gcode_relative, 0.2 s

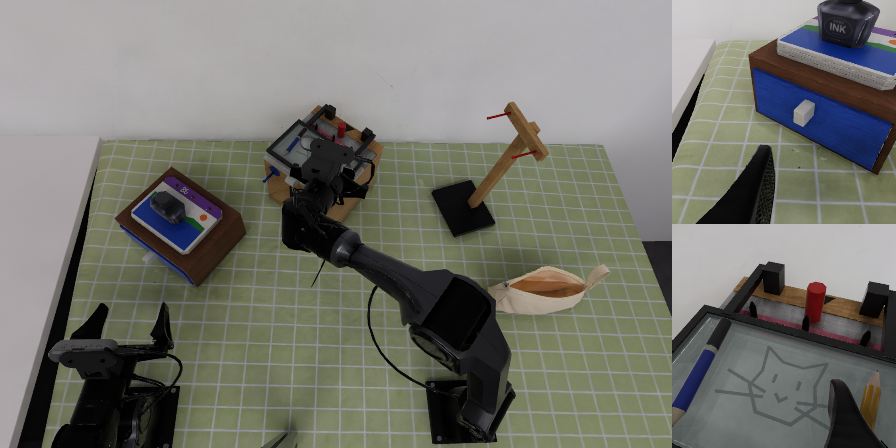R 438 -58 203, 83 -28 -48, -32 -95 0, 31. L 163 299 147, 98 -2 -21, 0 -100 6, 100. Camera -9 4 851, 44 -8 -90, -2 -100 7

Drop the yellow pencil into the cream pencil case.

T1 G91 G1 X0.1 Y0.2 Z-0.4 A0.0 B0.0 C0.0 S31.3
